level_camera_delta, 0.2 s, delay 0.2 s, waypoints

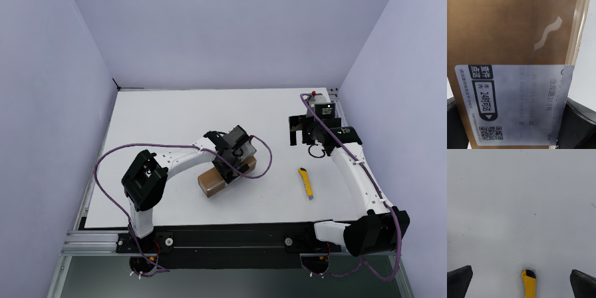R 302 740 507, -1 70 71, 99 -9 11, 95. L 14 878 418, 25 95 17, 55 0 -84, 71. Camera 952, 0 86 52, 100 -1 0

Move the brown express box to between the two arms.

R500500500 L517504542501502498460
